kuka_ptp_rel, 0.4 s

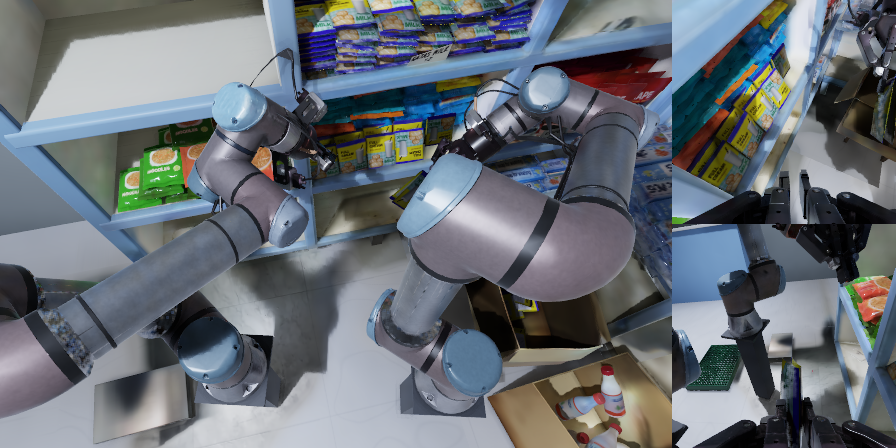R joints 59 -86 101 -58 -64 32, 385 -187 590, -35 71 -61, 93 34 -13, 17. L joints 49 -113 127 -138 -95 -170, 407 45 638, 36 -43 -83, -78 -63 -1, 12. Camera -155 -2 1346, 48 3 -87, 5 -100 0

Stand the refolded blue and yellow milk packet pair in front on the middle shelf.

R: GRIP(0.0)
L: PTP_REL {A1 8.84, A2 -4.83, A3 -5.49, A4 12.92, A5 5.19, A6 2.02}
L: GRIP(11.4)
